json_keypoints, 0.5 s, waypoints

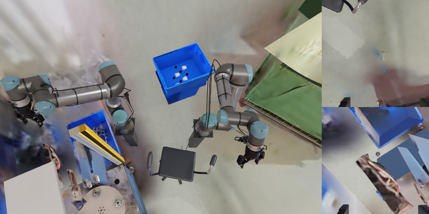R 181 -756 1151, 39 -9 -92, 17 99 -2, 88. L 358 494 1045, 45 14 -88, -27 96 1, 88. Camera 512 -14 2193, -41 -1 -91, -3 100 0
{"right": {"points": [134.0, -745.4, 1261.4, 172.0, -808.8, 1152.6, 189.9, -702.8, 1150.3]}, "left": {"points": [304.6, 477.0, 1151.4, 343.7, 545.4, 1046.1, 372.6, 441.7, 1044.5]}}

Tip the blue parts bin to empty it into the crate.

{"right": {"points": [-59.2, -768.1, 1225.4, -76.9, -838.1, 1115.5, -13.7, -751.9, 1103.0]}, "left": {"points": [229.9, 633.7, 1165.6, 211.0, 711.1, 1060.9, 292.4, 641.5, 1050.1]}}
